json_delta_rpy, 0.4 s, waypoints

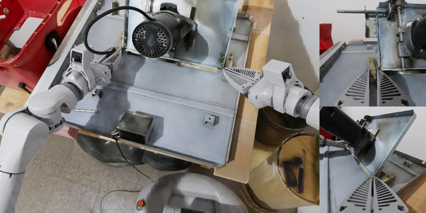R 672 -48 180, 58 70 -42, 77 -64 0, 1. L 711 320 181, 89 -17 -43, -19 -98 0, 18. Camera 230 29 827, 42 15 -90, 17 -98 -9

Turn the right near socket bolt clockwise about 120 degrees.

{"right": {"position": {"x": -1.5, "y": -2.1, "z": -4.4}, "rotation": {"roll": 0.1, "pitch": 0.8, "yaw": -6.2}, "grip": 0.00}, "left": {"position": {"x": -0.1, "y": 0.0, "z": -0.2}, "rotation": {"roll": 0.0, "pitch": 0.0, "yaw": 0.7}, "grip": 0.14}}
